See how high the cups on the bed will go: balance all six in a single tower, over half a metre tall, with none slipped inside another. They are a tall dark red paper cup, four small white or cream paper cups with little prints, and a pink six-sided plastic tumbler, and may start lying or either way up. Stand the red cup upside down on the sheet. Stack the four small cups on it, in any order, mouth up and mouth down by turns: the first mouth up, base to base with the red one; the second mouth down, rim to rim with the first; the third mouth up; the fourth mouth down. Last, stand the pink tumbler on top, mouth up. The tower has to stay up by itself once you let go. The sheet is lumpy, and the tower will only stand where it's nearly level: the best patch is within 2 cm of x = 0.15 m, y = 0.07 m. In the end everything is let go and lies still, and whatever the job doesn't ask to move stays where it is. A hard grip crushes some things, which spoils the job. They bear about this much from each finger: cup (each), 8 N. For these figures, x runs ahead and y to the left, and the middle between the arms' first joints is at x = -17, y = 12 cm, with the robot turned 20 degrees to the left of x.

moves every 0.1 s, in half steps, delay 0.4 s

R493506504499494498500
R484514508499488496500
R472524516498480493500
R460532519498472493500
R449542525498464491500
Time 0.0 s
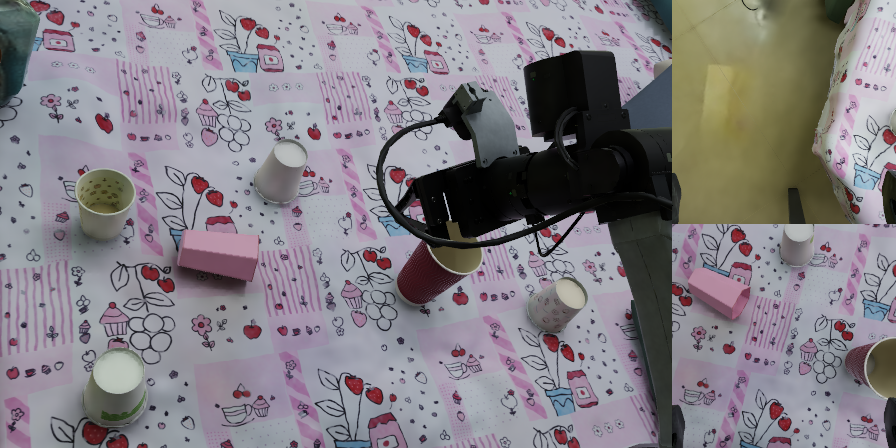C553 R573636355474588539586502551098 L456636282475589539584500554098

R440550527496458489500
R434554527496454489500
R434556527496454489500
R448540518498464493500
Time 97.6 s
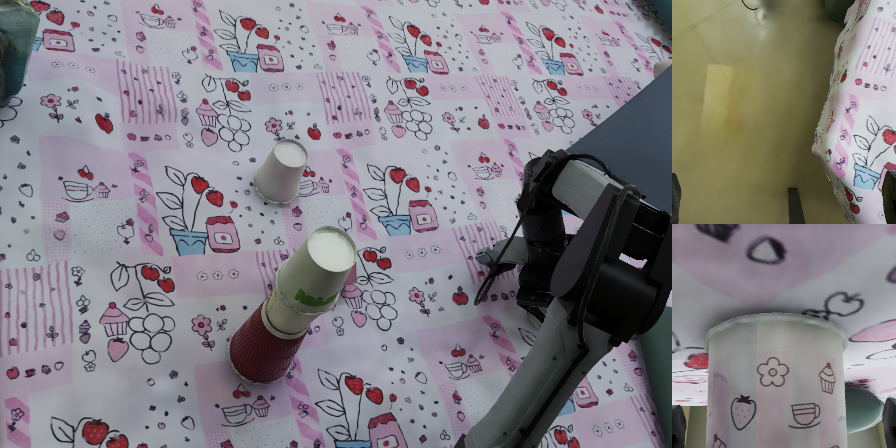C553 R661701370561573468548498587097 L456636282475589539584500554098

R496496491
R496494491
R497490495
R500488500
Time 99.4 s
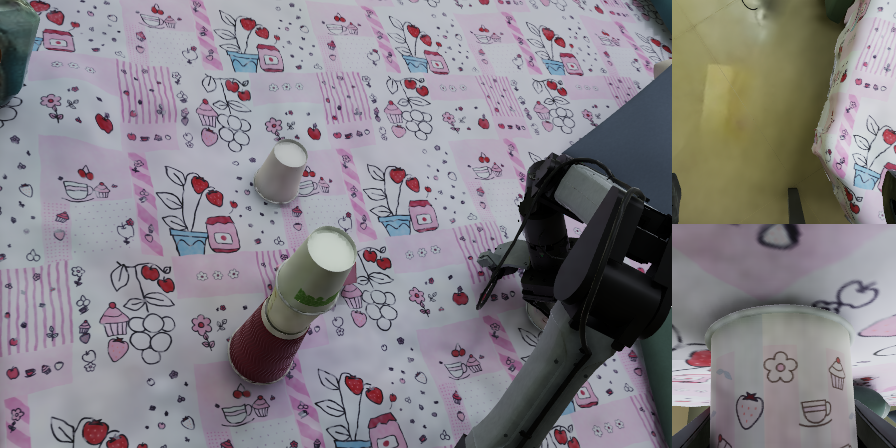C553 R661701369561573469548498588060 L456636282475589539584500554098

R500484500
R500468500
R501446504
R502430509
R506432516507500498500
R505440515507500498500
R503462513
R504478511
R504484511
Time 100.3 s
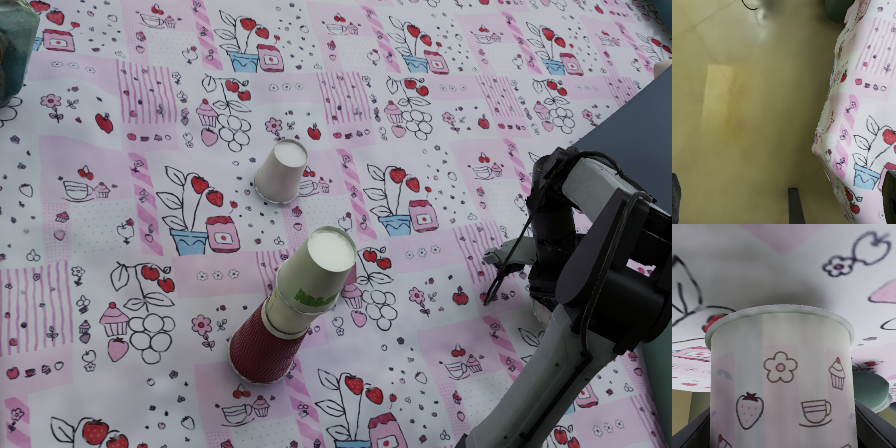C553 R660694367560573467548500588060 L456636282475589539584500554098

R504484511
R504484511
R504486511
R502490509
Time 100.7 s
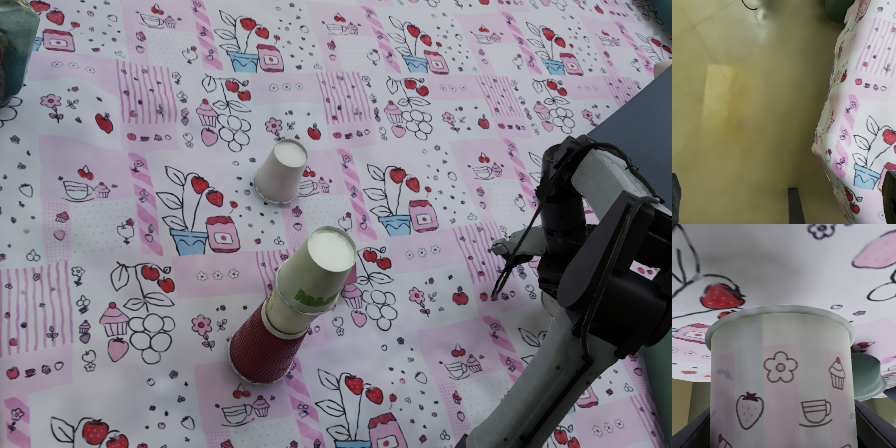C553 R661690368561573468548499588060 L456636282475589539584500554098

R501496504
hold
hold
hold
hold
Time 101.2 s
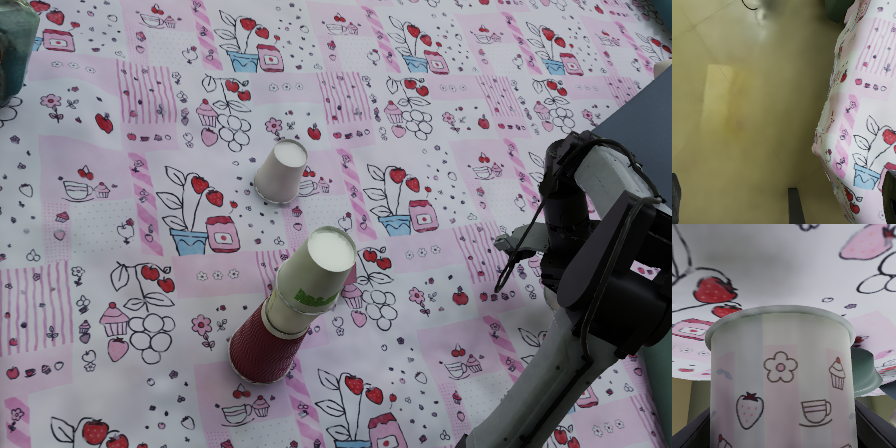C553 R661688369561573469548497588060 L456636282475589539584500554098

R487502495505500505500
R476504490510502511500
R458506480516502518500
R442512474521502525500
R427522468525504535500
R415528467528504539500
R406536465531504544500
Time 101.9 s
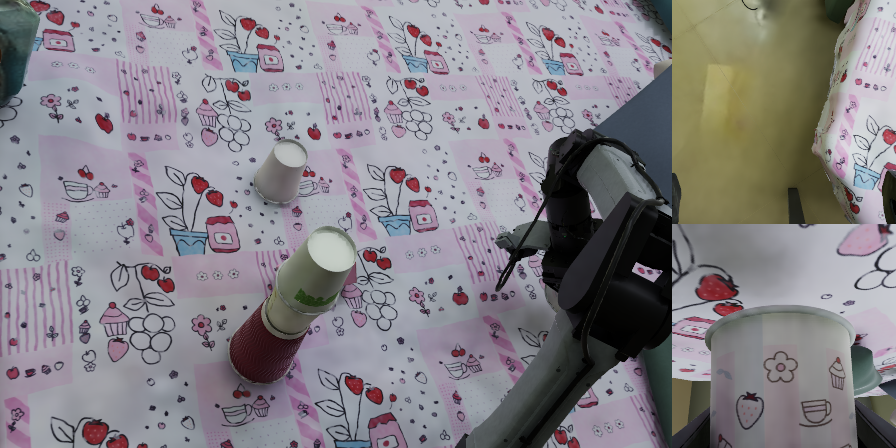C553 R660687368560574470548496587060 L456636282475589539584500554098

R401538468532504547500
R396542469531504551500
R395544473533504551500
R396546477533504553500
